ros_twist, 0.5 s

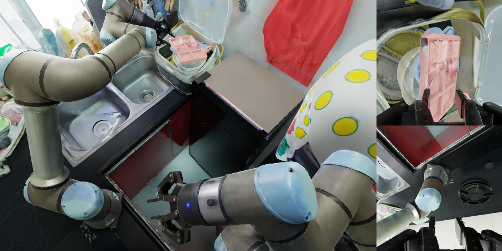R -43 26 460, -1 67 -74, -96 -21 -17, 32. L 756 82 255, 14 -75 -65, 42 -55 72, 40. Camera -107 -45 970, 48 2 -88, 6 -100 1

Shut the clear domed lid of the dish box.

right_twist: {linear: {x: 0.000, y: 0.000, z: 0.000}, angular: {x: 0.00, y: 0.00, z: 0.00}}
right_gripper: {position: 0.031}
left_twist: {linear: {x: 0.005, y: -0.101, z: 0.252}, angular: {x: 0.06, y: -0.32, z: 0.21}}
left_gripper: {position: 0.040}
